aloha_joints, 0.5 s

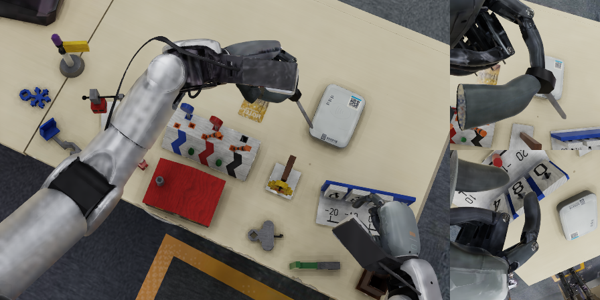R joints -25 -25 45 -82 19 2 3, 424 -127 128, -14 61 -78, 82 51 25, 18, tips -42 151 33, -11 168 84, -19 121 31, -40 123 35, -59 115 34. L joints -48 -1 -11 -64 2 -41 34, 528 72 278, -24 -80 -55, -97 16 19, 8, tips 45 -121 80, 40 -140 115, 16 -111 61, -1 -116 67, -23 -112 66. Camera 140 -5 1228, 25 13 -96, 47 -88 0
[-0.833, -0.021, -0.200, -1.111, 0.037, -0.722, 0.593, 0.09, 0.045, -0.121, 0.080, 0.040, -0.140, 0.115, 0.016, -0.111, 0.061, -0.001, -0.116, 0.067, -0.023, -0.112, 0.066, -0.442, -0.432, 0.779, -1.423, 0.327, 0.027, 0.051, 0.31, -0.042, 0.151, 0.033, -0.011, 0.168, 0.084, -0.019, 0.121, 0.031, -0.040, 0.123, 0.035, -0.059, 0.115, 0.034]

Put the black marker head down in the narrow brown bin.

[-0.847, -0.026, -0.217, -1.091, 0.222, -0.628, 0.633, 0.00, 0.045, -0.121, 0.080, 0.040, -0.140, 0.115, 0.016, -0.111, 0.061, -0.001, -0.116, 0.067, -0.023, -0.112, 0.066, -0.408, -0.406, 0.732, -1.427, 0.187, 0.024, -0.001, 0.37, -0.042, 0.151, 0.033, -0.011, 0.168, 0.084, -0.019, 0.121, 0.031, -0.040, 0.123, 0.035, -0.059, 0.115, 0.034]
